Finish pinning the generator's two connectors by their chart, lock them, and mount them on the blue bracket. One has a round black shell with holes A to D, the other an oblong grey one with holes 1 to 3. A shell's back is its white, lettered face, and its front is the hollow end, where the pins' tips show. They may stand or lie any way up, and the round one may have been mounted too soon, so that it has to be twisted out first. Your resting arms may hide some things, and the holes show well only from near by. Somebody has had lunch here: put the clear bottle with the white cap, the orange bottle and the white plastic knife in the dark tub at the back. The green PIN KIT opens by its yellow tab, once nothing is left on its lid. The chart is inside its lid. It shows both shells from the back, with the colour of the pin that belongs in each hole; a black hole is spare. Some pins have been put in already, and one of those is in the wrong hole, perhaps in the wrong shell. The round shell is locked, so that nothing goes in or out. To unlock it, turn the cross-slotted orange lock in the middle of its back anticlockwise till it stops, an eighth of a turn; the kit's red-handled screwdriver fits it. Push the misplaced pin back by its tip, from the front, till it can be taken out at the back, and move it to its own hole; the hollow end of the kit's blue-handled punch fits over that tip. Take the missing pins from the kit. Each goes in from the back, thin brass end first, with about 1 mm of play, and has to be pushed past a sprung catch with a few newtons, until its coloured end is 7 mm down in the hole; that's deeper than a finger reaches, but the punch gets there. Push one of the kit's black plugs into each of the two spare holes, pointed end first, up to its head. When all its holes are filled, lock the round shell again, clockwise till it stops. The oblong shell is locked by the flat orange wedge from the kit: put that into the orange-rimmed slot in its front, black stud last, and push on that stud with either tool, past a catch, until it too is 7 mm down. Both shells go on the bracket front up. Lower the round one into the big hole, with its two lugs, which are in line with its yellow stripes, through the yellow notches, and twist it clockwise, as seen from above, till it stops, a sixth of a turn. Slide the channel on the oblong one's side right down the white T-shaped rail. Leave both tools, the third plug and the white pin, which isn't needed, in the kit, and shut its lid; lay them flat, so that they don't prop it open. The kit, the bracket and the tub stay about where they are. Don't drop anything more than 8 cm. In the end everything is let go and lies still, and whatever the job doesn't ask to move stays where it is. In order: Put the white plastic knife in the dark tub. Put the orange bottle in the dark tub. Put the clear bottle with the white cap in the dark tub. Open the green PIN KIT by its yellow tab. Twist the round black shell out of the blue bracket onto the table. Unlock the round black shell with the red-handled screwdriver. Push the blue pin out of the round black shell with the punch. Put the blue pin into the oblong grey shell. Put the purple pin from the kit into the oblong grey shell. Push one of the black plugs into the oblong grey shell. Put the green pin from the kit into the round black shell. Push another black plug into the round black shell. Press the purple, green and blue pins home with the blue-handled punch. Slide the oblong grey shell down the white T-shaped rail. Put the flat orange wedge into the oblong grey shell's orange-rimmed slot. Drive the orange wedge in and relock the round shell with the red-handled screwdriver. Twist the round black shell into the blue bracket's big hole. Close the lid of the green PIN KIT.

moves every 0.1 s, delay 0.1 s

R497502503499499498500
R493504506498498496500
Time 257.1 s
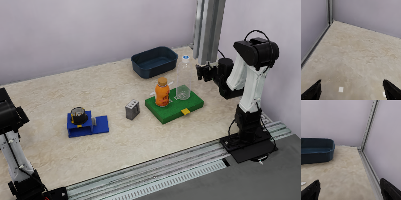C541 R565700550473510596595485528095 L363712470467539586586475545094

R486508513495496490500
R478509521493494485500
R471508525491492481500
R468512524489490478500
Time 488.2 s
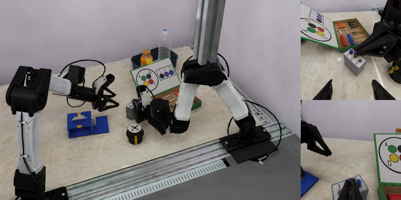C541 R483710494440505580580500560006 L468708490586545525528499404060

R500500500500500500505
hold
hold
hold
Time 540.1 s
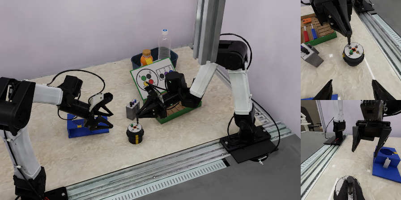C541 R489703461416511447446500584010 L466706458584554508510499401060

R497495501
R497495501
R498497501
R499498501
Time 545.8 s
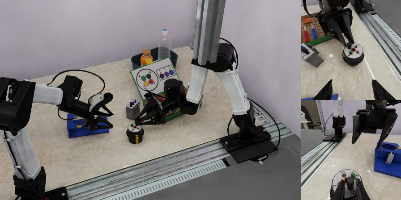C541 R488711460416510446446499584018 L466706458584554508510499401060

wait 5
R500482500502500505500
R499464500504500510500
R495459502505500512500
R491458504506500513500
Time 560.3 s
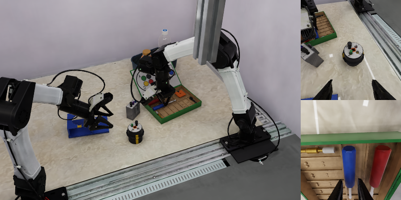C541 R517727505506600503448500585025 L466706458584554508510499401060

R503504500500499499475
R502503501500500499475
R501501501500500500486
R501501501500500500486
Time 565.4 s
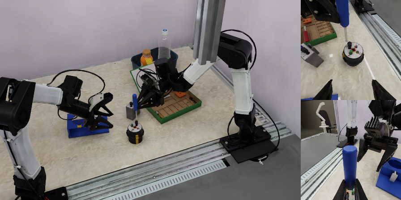C541 R489693462431510429428502570015 L466706458584554508510499401060

R501494494500495505490
R502492494500495504490
R502491494500495504490
R502490494500495504490
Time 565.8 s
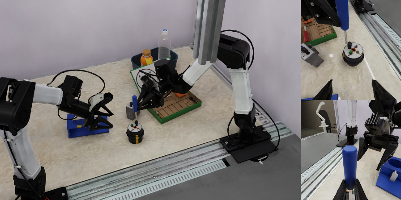C541 R488695462431510429428501570015 L466706458584554508510499401060

R502490494500495504490
R502490494500495504490
R502491495500496503490
R501493497500497502490
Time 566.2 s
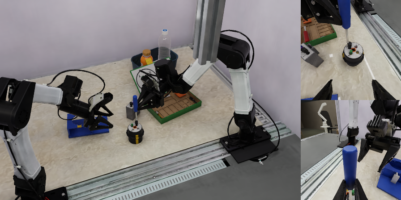C541 R489694461432509427427500568015 L466706458584554508510499401060

R500494499
R499495500
R498495501
R497495502
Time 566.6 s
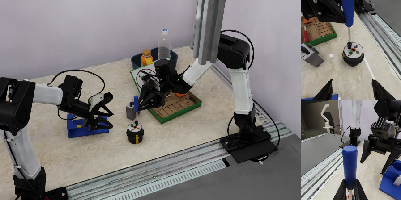C541 R490693460434508425425500566015 L466706458584554508510499401060

R497496502
R498496501
R499498501
hold
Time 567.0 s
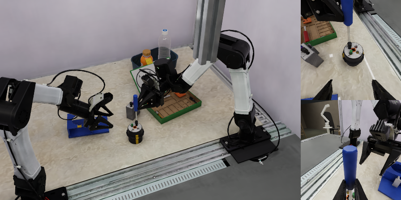C541 R489692461434508425425499566015 L466706458584554508510499401060

hold
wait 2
R500499501
R501499502
R501499502
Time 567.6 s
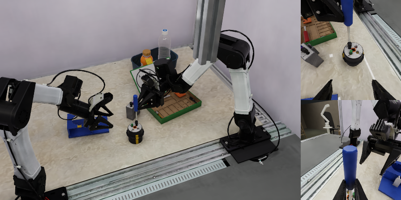C541 R489693461434508425425500566015 L466706458584554508510499401060

R500498502
R500500502
R500502502
R501507502
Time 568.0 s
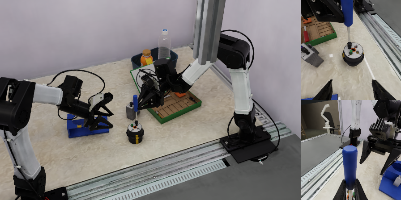C541 R489693461434508425425501566015 L466706458584554508510499401060

R501511502
R501515502
R502518501
R503522501
R504523500
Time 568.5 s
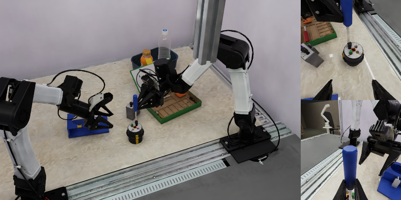C541 R489693461434507425425498566015 L466706458584554508510499401060

R505523500
R505521500
R505519500
R505517500
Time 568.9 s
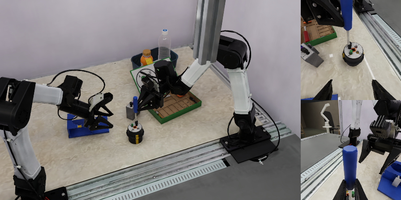C541 R489694461434507425425497566015 L466706458584554508510499401060

R505517500
R505517500
R504517500499501497490
R503514501498501496490
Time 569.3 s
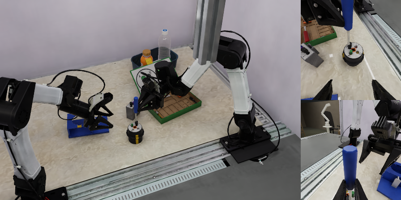C541 R489695460434507425425495566015 L466706458584554508510499401060

R501509501499501496490
R499504501499501497490
R498503500499501496490
R498503501498501496490
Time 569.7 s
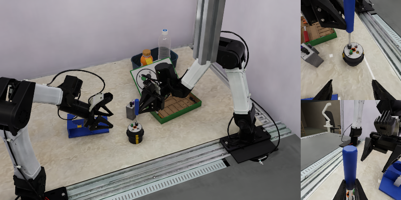C541 R490697460435507425424495565015 L466706458584554508510499401060

R498503502498502496490
R498503502498502496490
R498503502498502496490
R498503502499502496490
R498503502499502496490
R499503502499502496490
R499502501499501497490
R499502501
R499502501
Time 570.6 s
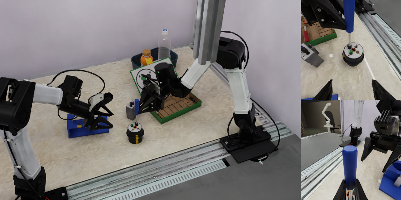C541 R490697460435507425424496565015 L466706458584554508510499401060

R499502501
R499502501
R500502501
hold
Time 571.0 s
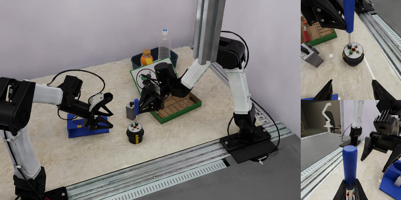C541 R489697460435507424424496565015 L466706458584554508510499401060

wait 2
R500502501
R499496501501500501490
R499490501502500504490
R499485500503499507490
R499481500504498509490
R499481500504498509490
R499482500504499509490
R499482500504499509490
R499482500504499509490
R499482500504499509490
R499482500504499509490
R499482500504499508490
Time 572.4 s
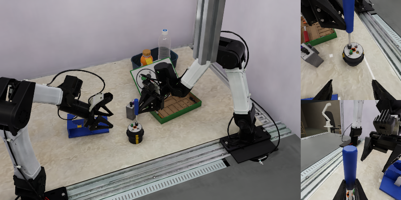C541 R489697460435507424424497565015 L466706458584554508510499401060

R499483500504499508490
R499485500503499507490
R499488500503499506490
R499493500502499503490
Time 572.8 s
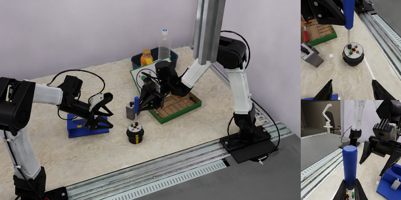C541 R489694460435505425424491565015 L466706458584554508510499401060

R500496500
hold
hold
R501504499
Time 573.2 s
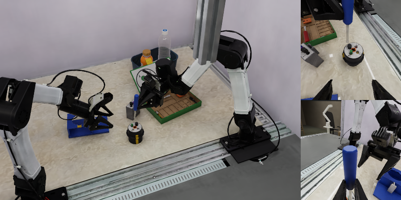C541 R489691461435505425425488565015 L466706458584554508510499401060

R501504499
R500503500
R500502500
hold
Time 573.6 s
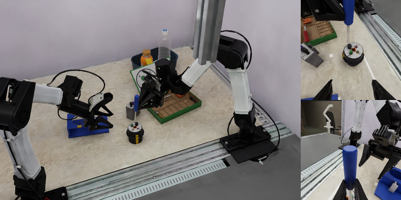C541 R489692460435505424424489564015 L466706458584554508510499401060

hold
R497501499499501499490
R494501498499501497490
R490502498498502495490
R488503497498502493490
R487506496498503492490
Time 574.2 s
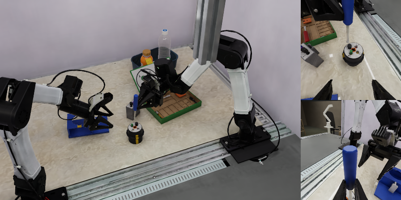C541 R488691460435506424424490564015 L466706458584554508510499401060

R488508496498503492490
R491511498498503492490
R493514499498503493490
R495514499498503494490
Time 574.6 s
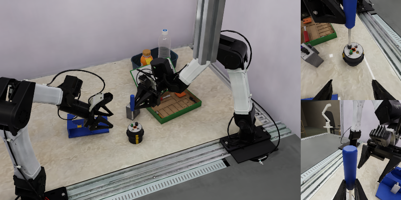C541 R486691460435508424424495565015 L466706458584554508510499401060

R495514499499502496490
R496514499499502496490
R496513498499502496490
R496513499499502496490
R496513498499502496490
R496513498499502496490
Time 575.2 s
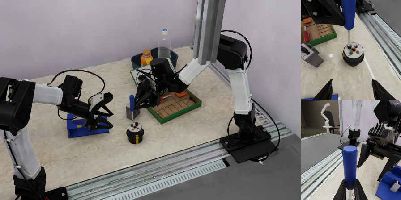C541 R485692460435508425424496565015 L466706458584554508510499401060

R497512498499501497490
R498509499
R499504500
hold
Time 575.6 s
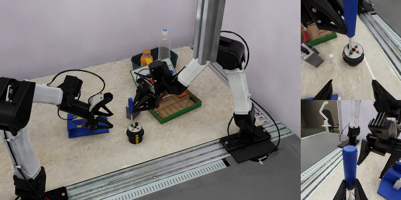C541 R484695459434510425425499566015 L466706458584554508510499401060

hold
hold
hold
hold
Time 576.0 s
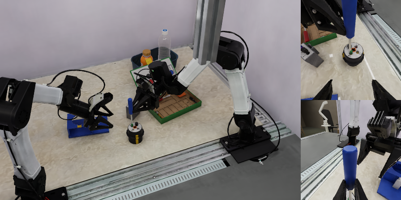C541 R484695459434510426425499566015 L466706458584554508510499401060

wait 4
R502500499
R502500499
R502500498
R502500498
R502500499
hold
hold
R501502499
R501503499
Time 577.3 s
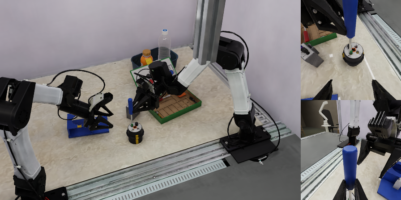C541 R484695459434510426425499566015 L466706458584554508510499401060

R501507499
R500511500
R501514500
R501516501
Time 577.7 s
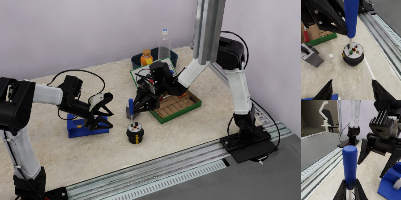C541 R485696459434509426425498566015 L466706458584554508510499401060

R501515501
R501514501
R501516502499501497490
R501516502499502496490
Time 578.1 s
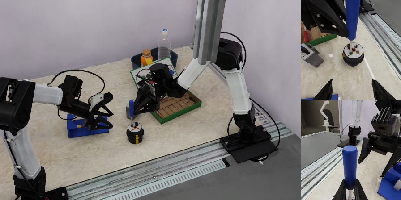C541 R485697459434508425425495565015 L466706458584554508510499401060

R501516502498502495490
R501516502498502495490
R500516502498502495490
R500516502498502494490
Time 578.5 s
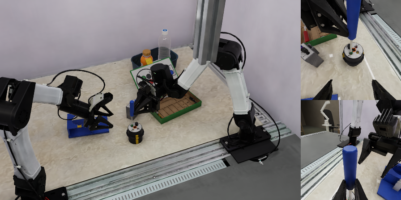C541 R485697459434508425425493565015 L466706458584554508510499401060

R500516503498502494490
R499516503498502494490
R499514502498501495490
R499510501499501497490
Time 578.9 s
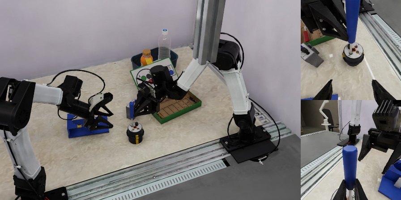C541 R485700459434509426425497566015 L466706458584554508510499401060

R499506500
R499503500
R499503500
R499503500
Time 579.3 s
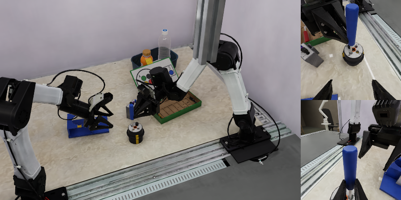C541 R485702459434509426425498566015 L466706458584554508510499401060

R499503500
R499503500
R499503500
R499502500
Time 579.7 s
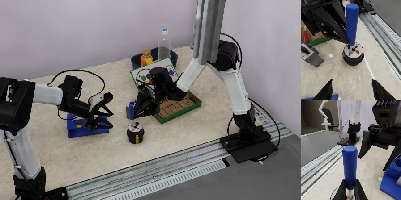C541 R485702459434509425425498566015 L466706458584554508510499401060

R500502500
R500502500
R500502500
R500502500
R500502500
R500502500
R500502500
R500502500
R500502501
R500502501
R499496500501499502490
R499490500502498505490
R499485500503498507490
R498480500503497509490
R499475500504497510490
R499469499505497512490
R499465500506498513490
R499461500506498514490
R499461500506498514490
R499462499506497514490
